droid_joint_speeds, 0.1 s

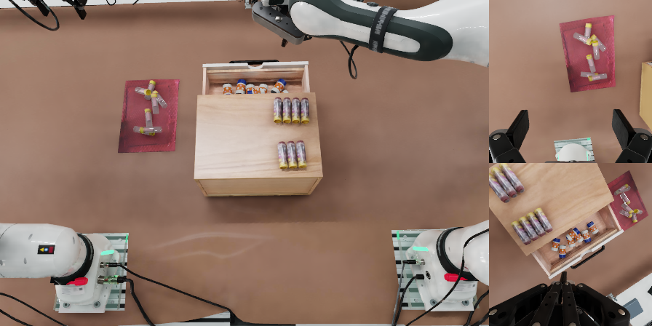R joints 26 19 20 -85 -9 109 -100, 514 -67 349, 7 8 -99, 54 84 10, 0. L joints 0 0 -6 -95 1 90 1, 534 461 438, -7 2 -100, -14 -99 -1, 88. Camera -50 27 1046, 32 2 -95, -1 -100 -3

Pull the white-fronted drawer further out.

[0.18, 0.43, 0.10, 0.42, -0.23, 0.01, -0.71, 1.00, 0.00, 0.00, 0.00, 0.00, 0.00, 0.00, 0.00, 0.00]
